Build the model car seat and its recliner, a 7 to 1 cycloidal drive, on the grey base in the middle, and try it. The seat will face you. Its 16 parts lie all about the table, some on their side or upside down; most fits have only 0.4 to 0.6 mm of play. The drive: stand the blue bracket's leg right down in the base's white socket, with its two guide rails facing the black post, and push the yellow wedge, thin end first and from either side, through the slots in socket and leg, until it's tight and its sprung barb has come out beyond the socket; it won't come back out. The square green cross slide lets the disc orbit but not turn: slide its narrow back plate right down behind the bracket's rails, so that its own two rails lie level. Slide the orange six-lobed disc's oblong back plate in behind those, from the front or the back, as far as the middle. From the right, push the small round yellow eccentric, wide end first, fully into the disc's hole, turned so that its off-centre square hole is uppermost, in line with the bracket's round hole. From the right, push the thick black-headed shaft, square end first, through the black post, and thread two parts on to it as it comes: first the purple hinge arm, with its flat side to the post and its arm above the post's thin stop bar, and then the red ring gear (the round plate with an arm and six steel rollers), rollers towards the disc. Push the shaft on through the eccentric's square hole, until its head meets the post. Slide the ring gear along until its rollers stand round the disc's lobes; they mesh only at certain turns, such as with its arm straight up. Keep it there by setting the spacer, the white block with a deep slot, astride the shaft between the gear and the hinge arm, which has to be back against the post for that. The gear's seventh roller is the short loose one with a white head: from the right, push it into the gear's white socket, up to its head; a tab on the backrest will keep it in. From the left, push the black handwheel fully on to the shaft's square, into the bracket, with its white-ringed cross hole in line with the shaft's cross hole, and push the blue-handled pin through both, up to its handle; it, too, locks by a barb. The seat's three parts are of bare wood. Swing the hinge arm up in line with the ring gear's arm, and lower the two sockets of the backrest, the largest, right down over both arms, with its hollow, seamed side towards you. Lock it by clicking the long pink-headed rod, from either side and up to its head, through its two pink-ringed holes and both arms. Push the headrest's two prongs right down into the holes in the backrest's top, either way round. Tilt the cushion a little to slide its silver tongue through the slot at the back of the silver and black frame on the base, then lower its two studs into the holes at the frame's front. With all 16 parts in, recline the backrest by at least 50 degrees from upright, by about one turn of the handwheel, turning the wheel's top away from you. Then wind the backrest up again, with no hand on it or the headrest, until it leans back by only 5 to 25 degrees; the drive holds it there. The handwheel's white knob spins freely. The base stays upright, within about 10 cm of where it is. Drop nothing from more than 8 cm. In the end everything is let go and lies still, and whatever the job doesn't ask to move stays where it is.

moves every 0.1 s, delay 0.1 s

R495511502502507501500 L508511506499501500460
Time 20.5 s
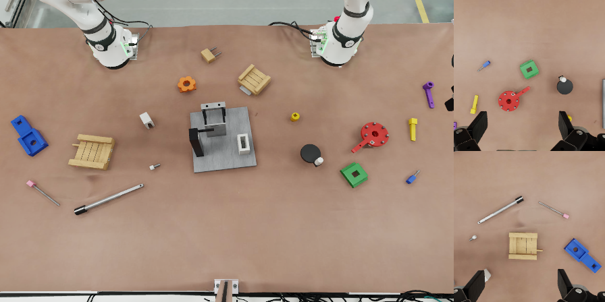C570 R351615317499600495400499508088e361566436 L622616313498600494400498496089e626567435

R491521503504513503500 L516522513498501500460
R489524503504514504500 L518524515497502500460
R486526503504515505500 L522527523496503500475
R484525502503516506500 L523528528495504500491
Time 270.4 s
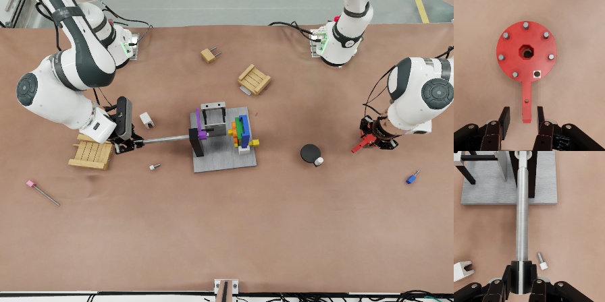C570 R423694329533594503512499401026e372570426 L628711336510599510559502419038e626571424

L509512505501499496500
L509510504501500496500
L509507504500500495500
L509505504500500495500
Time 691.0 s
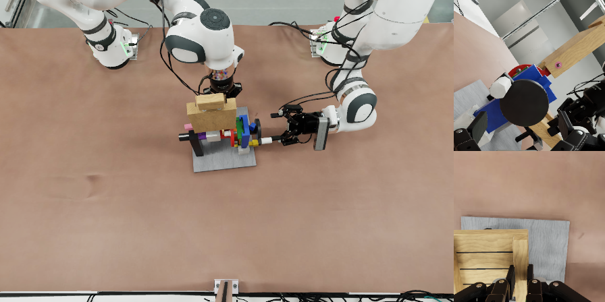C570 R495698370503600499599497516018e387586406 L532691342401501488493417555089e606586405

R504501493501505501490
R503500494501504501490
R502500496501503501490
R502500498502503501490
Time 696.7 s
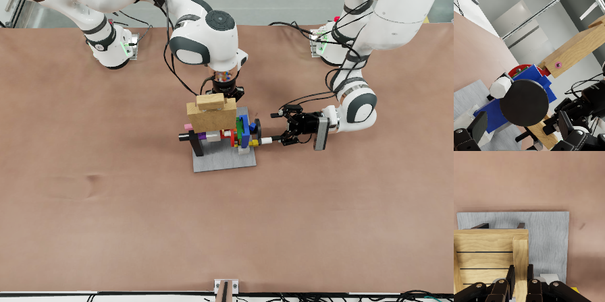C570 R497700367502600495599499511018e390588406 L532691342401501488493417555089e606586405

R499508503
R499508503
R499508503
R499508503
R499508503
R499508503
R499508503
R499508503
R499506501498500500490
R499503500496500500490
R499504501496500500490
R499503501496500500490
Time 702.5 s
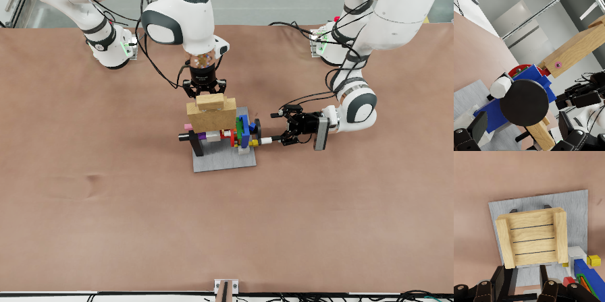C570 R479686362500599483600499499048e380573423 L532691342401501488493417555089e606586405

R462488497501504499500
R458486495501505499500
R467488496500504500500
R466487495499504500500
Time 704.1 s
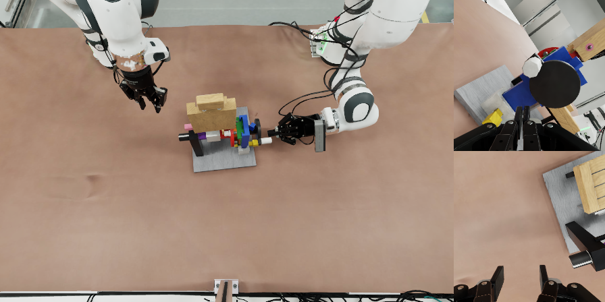C570 R436672349495598482597500474048e379565457 L534704342403519487477419555003e604586406

R469487499501504498500 L505531505503501485500
R463486498502505498500 L505537505504501483500
R472488500502503498500 L503529504504501487500
R474489501502503498500 L501528502504501487500
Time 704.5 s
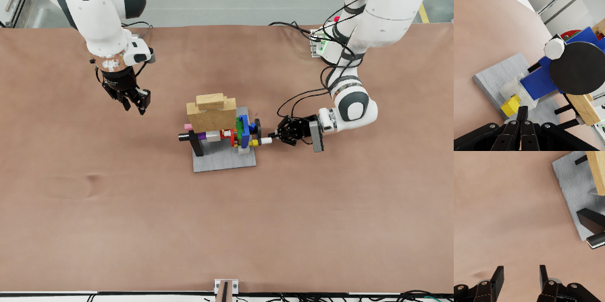C570 R425668346494598482595500468048e379565461 L536712343406533488466423554001e602586407

R478491502502502498500 L500529500504501487500
R478492502502502498500 L500531499504501487500
R480492502502501498500 L498529500504501488500
R484494503502501498500 L498527500504501490500
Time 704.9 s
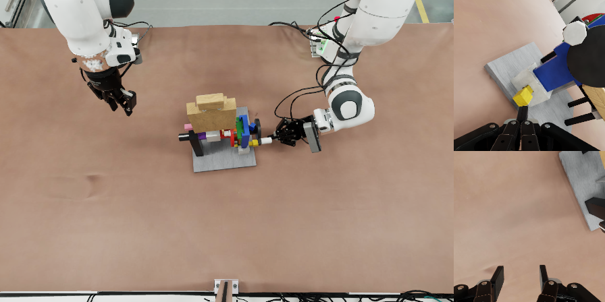C570 R417665344493598482593500463048e378565463 L536718343411543488458426553001e600586408

R488495504 L496524499503501493500
R491496504502500498500 L494521498503501495500
R492497505502500498500 L492519497503500496500
R492497505502500498500 L491518497503500497500
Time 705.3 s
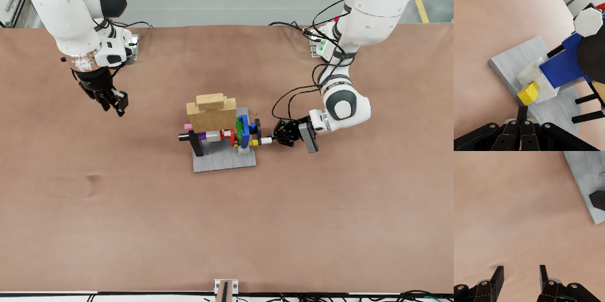C570 R412663342493598482592500461048e378565464 L535721344413548489454429553001e598586408

R492498504503499498500 L490517497503500497500
R492498504503499498500 L489517497503500497500
R494498504503499498500 L491516497503499498500
R497499505502499498500 L493515497503499498500
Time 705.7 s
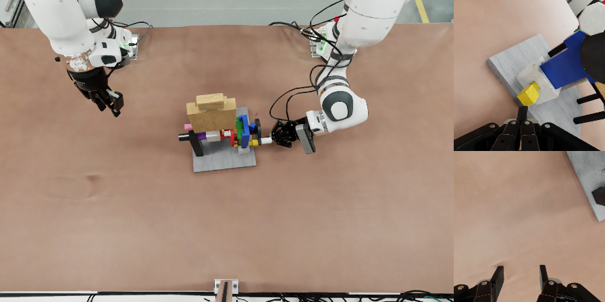C570 R410663342492598483591500459048e378565464 L533722343413549490454429553001e596587408

R500499506502498498500 L496514497503499498500
R502499506502498498500 L497514497502498498500
R502499506502498498500 L497513497502498498500
R502500506502498498500 L497513497502498498500
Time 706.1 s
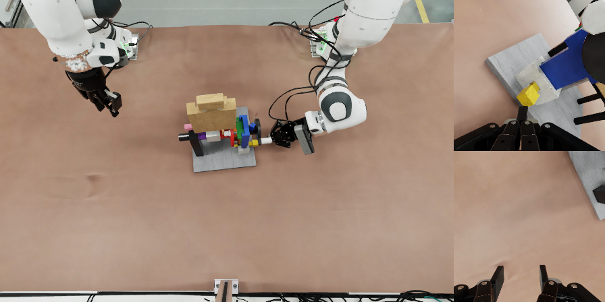C570 R409662342492598483591500459048e378565465 L532723343413549490454429553001e596588408

R501500505502498498500 L497511497
R500500503 L497508497
R499500502 L498504497
L499501498
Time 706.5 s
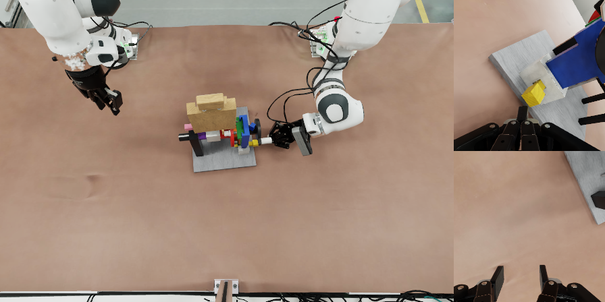C570 R409662343494599484592499460048e378565465 L531726343414551490452429551001e595589407

hold
L501498499
L501498500
L501498500
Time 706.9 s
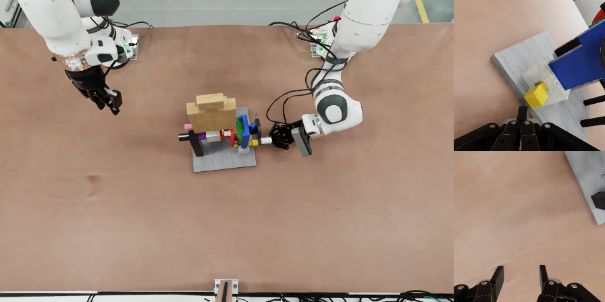C570 R409662343495599485592499460048e378565465 L531727343414551490452429551001e594590406

L501498501
L501498501
L501498501
L501498501
L501498501
L498497500
L495496500
L493496500
L491496500
L490497500
L490497499
L491498499
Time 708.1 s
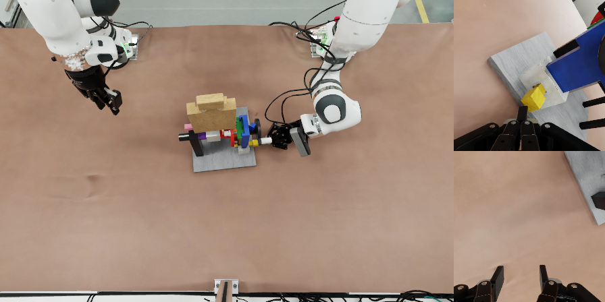C570 R409662343495599485592499460048e378565465 L529726342414550490452429551001e594590406

L491498499
L491499499
L489498499
L488498499
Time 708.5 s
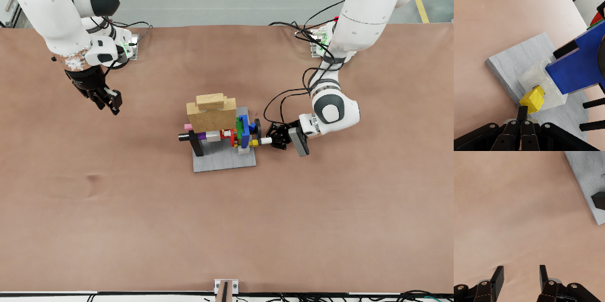C570 R409662343495599485592499460048e378565465 L528726342414551489452429551001e594590407

L486498499
L486498499
L487498500
L487498500
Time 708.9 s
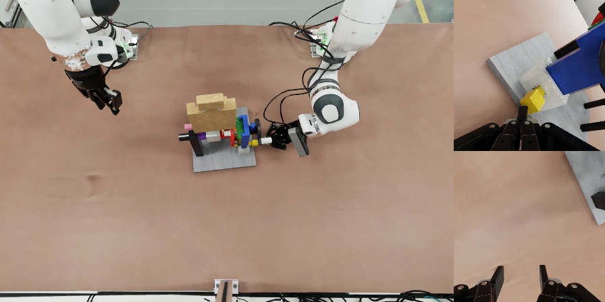C570 R409662343495599485592499460048e378565465 L528726342415551489451429551001e594590407

L487497500
L487497500
L487497500
L487497500
L487497500
L487497500
L487497500
L487497500
L487497500
L487497500
L501493501502501502500
L516489503502501503500
L516489503502501503500
L518469504507500509540
L518449508512499515540
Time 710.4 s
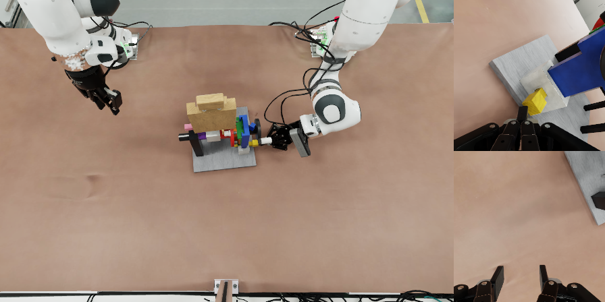C570 R409662343495599485592499460048e378565465 L529725341414550488451428549002e595589407

L517432510515498520540
L517423511516498521540
L515421514517498522540
L513422515518498522540
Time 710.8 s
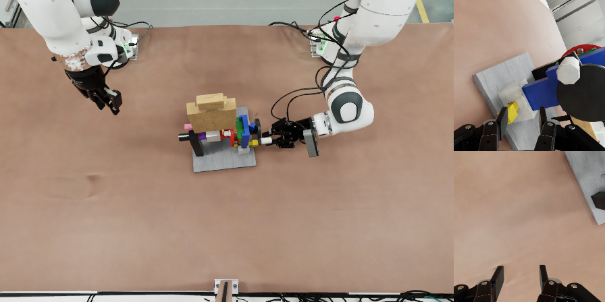C570 R409662343495599485592499460048e378565465 L531708339407534489464414536050e601585408

L514426516518499522532
L517429515517499521519
L517462514515500518506
L515492514512500515500
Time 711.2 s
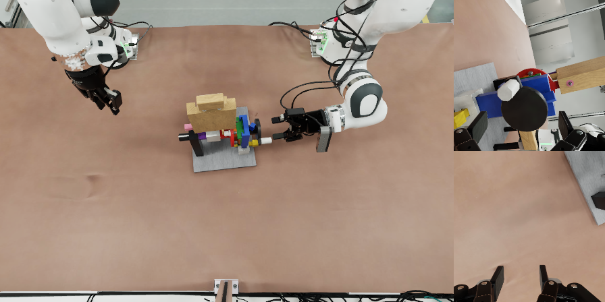C570 R409662343495599485592499460048e378565465 L533687338402514488484403519089e608580412

L511514513510501512500
L507524510509501510500
L504523505507500508500
L499516501504500506500
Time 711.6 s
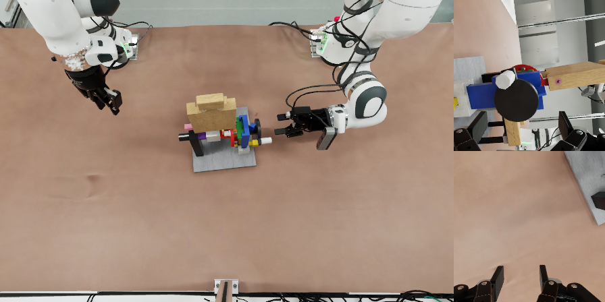C570 R409662343495599485592499460048e378565465 L536688342401505489494401510089e610582409

L495508498502500505500
L493502497500500504500
L492500497499500503500
L493501498
